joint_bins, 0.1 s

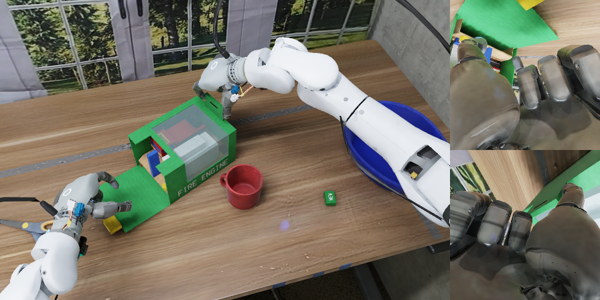R joints -8 -34 -44 -81 -53 16 42, 697 -111 156, 22 -24 -95, -90 -41 -11, 66, tips -65 -125 235, -64 -208 236, -23 -143 136, -2 -144 133, 17 -151 126. L joints 50 59 36 -117 8 27 5, 552 164 78, 18 -43 -88, 92 39 0, 47, tips -81 135 221, -82 192 222, -45 148 126, -24 150 123, -4 157 116. Camera 39 67 852, 59 -17 -79, -28 -96 0

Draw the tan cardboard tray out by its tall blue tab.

128 128 128 128 128 128 128 60 128 128 128 128 128 128 128 128 128 128 128 128 128 128 128 128 121 127 138 124 113 134 135 128 128 128 128 128 128 128 128 128 128 128 128 128 128 128
